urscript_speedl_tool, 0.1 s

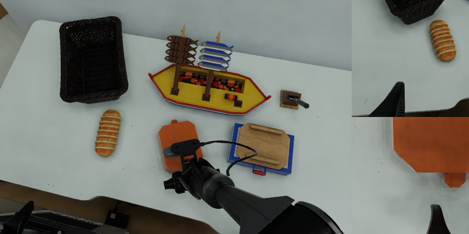R 40 776 115, -2 100 9, 97 -1 22, 44. L -313 508 41, 19 65 73, 95 5 -30, 100. Camera 823, 0 93 37, 100 0 0

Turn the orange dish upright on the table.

speedl(in_tool([0.000, 0.000, 0.000, 0.00, 0.00, 0.00]), a=5) # right
rq_move(142) # right
speedl(in_tool([0.000, 0.000, 0.000, 0.00, 0.00, 0.00]), a=5) # left
rq_move(0) # left
